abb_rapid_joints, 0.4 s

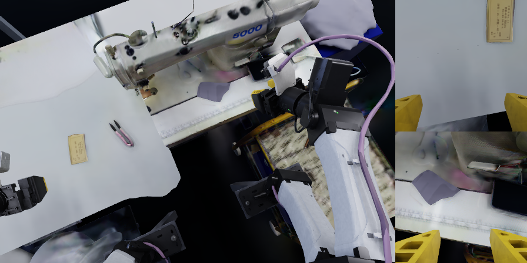R joints -31 56 35 -33 -28 -32, 256 -264 141, 69 13 -71, 18 -98 -1, 44. L joints 41 90 71 -61 14 50, 264 375 145, 29 -7 -95, -18 -98 2, 73. Camera 106 -7 704, 20 -9 -98, -41 -91 0
T_ROB_R: MoveAbsJ [-31.3,55.9,34.8,-32.7,-28.2,-32.3], vmax, fine, tool0;
T_ROB_R: g_MoveTo 44.1;
T_ROB_L: MoveAbsJ [40.6,90.1,71.5,-60.8,13.9,49.7], vmax, fine, tool0;
T_ROB_L: g_MoveTo 73.5;

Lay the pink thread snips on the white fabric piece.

Stop;
